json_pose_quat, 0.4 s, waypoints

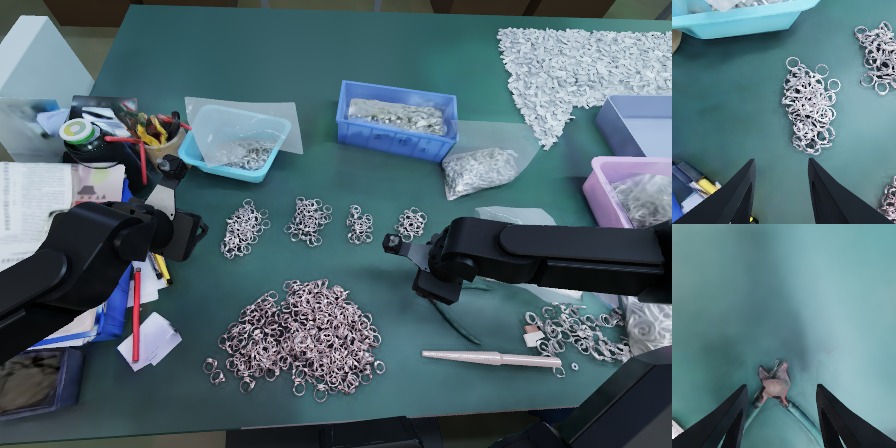R 419 -171 31, 1 1 -100, 88 -48 0, 49. L 524 237 105, 47 -22 -85, -42 -91 0, 37. Base. Camera 264 46 583, 46 -9 -88, -9 -99 6
{"right": {"position": [0.419, -0.171, 0.031], "rotation": [0.001, -0.861, -0.508, -0.005], "gripper": 0.049}, "left": {"position": [0.524, 0.237, 0.105], "rotation": [0.059, 0.940, -0.208, 0.265], "gripper": 0.037}, "base": [0.000, 0.000, 0.000]}

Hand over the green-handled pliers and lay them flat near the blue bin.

{"right": {"position": [0.411, -0.167, 0.029], "rotation": [-0.002, -0.858, -0.514, -0.008], "gripper": 0.050}, "left": {"rotation": [0.058, 0.940, -0.209, 0.264], "gripper": 0.038}}
